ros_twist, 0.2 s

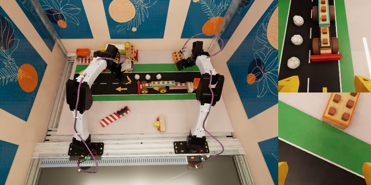R 553 -332 102, 53 14 -84, 42 -90 12, 92. L 402 51 166, -1 -70 -72, -100 1 0, 64. Camera -166 -1 943, 50 -1 -87, -1 -100 0

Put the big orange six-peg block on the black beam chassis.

right_twist: {linear: {x: 0.073, y: 0.009, z: -0.050}, angular: {x: 0.29, y: -0.11, z: -0.56}}
right_gripper: {position: 0.093}
left_twist: {linear: {x: 0.000, y: 0.000, z: 0.000}, angular: {x: 0.00, y: 0.00, z: 0.00}}
left_gripper: {position: 0.065}
